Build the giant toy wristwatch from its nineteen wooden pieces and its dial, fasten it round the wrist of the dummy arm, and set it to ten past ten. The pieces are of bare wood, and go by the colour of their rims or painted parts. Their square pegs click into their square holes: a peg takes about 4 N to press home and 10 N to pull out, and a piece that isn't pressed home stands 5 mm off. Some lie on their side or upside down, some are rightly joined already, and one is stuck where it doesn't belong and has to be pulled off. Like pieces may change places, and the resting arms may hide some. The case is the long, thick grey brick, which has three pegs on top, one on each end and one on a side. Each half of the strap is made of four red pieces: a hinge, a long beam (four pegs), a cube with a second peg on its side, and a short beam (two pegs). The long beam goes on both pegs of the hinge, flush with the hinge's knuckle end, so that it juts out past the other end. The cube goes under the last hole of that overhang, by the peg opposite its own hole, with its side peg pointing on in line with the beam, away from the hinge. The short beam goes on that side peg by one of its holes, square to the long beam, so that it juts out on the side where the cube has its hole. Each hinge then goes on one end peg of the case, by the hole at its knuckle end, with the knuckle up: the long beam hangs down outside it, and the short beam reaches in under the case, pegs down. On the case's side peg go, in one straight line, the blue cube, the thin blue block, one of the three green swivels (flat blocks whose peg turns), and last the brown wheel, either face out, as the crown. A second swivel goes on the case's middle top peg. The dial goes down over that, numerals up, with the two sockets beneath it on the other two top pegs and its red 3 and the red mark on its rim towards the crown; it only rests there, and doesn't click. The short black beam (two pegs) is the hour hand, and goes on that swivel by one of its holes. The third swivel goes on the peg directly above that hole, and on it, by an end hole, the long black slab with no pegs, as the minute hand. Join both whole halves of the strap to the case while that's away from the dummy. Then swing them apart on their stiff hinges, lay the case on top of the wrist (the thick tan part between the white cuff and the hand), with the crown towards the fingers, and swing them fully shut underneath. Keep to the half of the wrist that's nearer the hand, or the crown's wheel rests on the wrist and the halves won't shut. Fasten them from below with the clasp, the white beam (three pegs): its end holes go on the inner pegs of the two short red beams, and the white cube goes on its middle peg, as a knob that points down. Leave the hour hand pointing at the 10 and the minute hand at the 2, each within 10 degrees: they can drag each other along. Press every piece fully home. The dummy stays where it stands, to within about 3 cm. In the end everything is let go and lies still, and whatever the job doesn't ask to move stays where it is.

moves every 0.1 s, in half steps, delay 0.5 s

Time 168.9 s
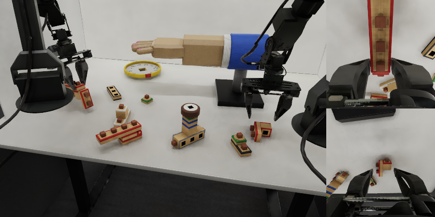C531 R575604409501600501598499480066 L431597448518597483432500426031

hold
hold
hold
L498506500
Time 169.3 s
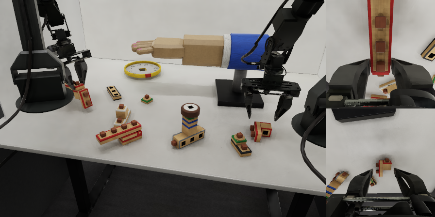C531 R575604409501600501598499480066 L430598449518597484432501426031

L500510500
L500514500
L500512498
L502510498
L503510495
L502510498
L503508495
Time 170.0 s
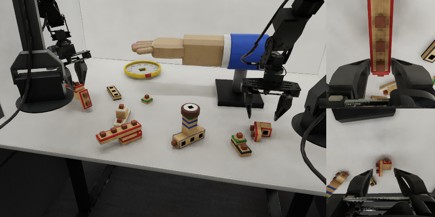C531 R575604409501600501598499480066 L430599450518597484432501426031

L503506495
L503504495
L503504493
L502504491
